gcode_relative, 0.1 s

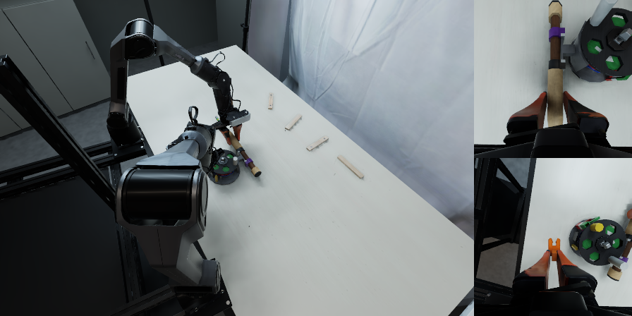R 130 -40 92, -3 20 -98, 99 17 0, 7. L 322 79 34, -2 -41 -91, -100 5 0, 26. Camera 14 -423 688, 33 51 -79, 84 -54 1

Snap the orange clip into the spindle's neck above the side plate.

T1 G91 G1 X5.6 Y0.2 Z0.0 A-0.1 B-0.1 C-3.9 S0.0
T2 G91 G1 X0.0 Y0.0 Z0.0 A0.0 B0.0 C0.0 S0.0
